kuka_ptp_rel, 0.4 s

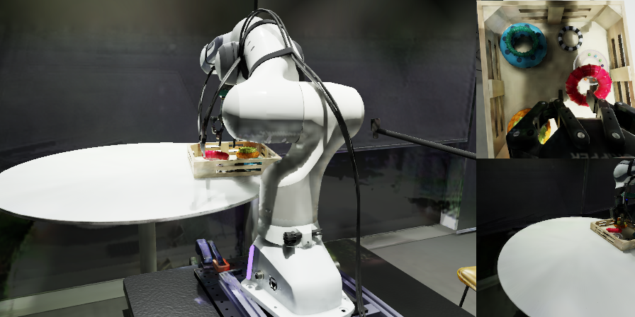R joints -13 61 -6 -42 12 83 2, 687 -141 68, -29 24 -92, 32 94 14, 45. Camera -641 381 359, 89 -38 -23, -39 -92 0

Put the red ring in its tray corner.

PTP_REL {A1 0.94, A2 -4.27, A3 0.12, A4 -11.55, A5 -0.16, A6 7.28, A7 -0.77}
GRIP(44.4)
